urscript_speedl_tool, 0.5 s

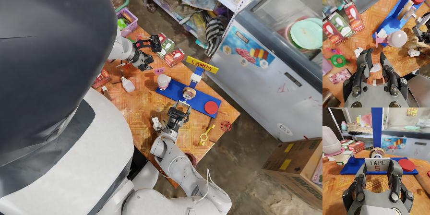R 118 829 257, 43 1 90, 90 1 -43, 62. L -51 727 413, 50 86 11, 25 -2 -97, 17. Camera 925, 1 96 28, 100 -1 0

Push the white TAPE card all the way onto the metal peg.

speedl(in_tool([0.003, 0.003, 0.009, -0.01, -0.03, -0.02]), a=5) # right
rq_move(211) # right
speedl(in_tool([0.000, 0.000, 0.000, 0.00, 0.00, 0.00]), a=5) # left
rq_move(216) # left
